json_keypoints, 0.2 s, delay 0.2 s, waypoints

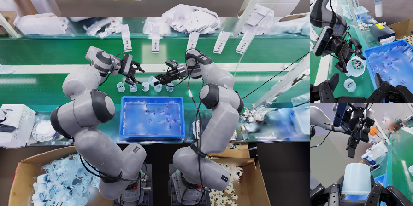R 562 29 226, -42 91 2, 74 35 -57, 56. L 564 99 279, -8 -81 -58, -95 24 -21, 80. Camera -107 46 1220, 46 -2 -89, -2 -100 1
{"right": {"points": [612.6, -80.1, 224.0, 533.8, 15.2, 247.6, 589.9, 42.1, 204.1]}, "left": {"points": [572.9, 196.4, 348.7, 516.7, 110.7, 268.9, 611.1, 86.9, 290.1]}}

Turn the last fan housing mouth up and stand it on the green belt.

{"right": {"points": [610.7, -81.2, 224.4, 546.5, 21.2, 235.5, 573.1, 33.8, 215.0]}, "left": {"points": [574.3, 195.9, 347.5, 518.1, 110.2, 267.4, 613.0, 86.8, 288.4]}}
